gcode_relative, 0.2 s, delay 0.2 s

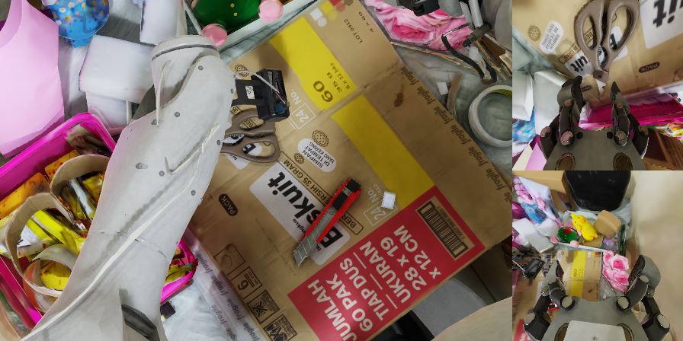R 461 -257 269, 82 8 -57, 12 -99 3, 121. L 457 49 56, 4 -1 -100, -93 36 -4, 46. Camera 237 99 968, 14 -9 -99, -54 -84 0

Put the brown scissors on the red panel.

T2 G91 G1 X-1.4 Y3.4 Z-17.3 A0.2 B0.0 C-0.2 S45.7
